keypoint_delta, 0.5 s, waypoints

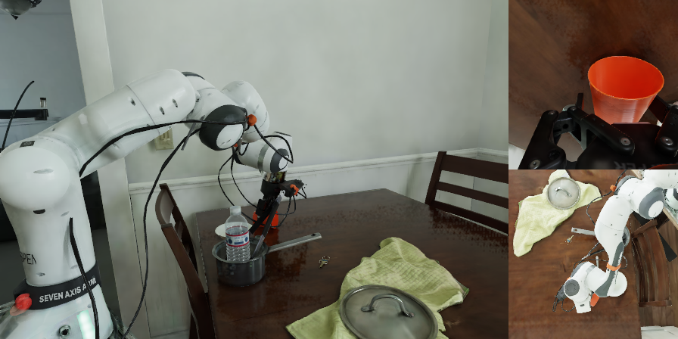R 16 449 1136, -22 97 10, -42 0 -91, 89. Camera 478, -1 21 98, 100 5 0

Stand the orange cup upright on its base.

R500499499476501446525501553
